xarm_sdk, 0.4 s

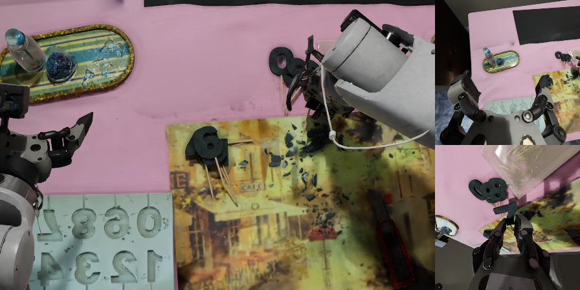R 481 -168 63, 8 13 -99, -66 -74 -15, 17. L 458 228 236, 81 -16 -57, -18 -98 1, 121. Camera 218 12 1163, 18 -2 -98, -8 -100 0
right.set_servo_cartesian([480.6, -168.3, 62.7, -171.3, 1.7, -41.3])
right.set_gripper_position(120)
left.set_servo_cartesian([458.4, 228.5, 235.6, 178.7, -55.6, -9.5])
left.set_gripper_position(850)

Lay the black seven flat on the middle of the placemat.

right.set_servo_cartesian([416.8, -162.4, 66.2, -174.5, 0.7, -32.0])
right.set_gripper_position(78)
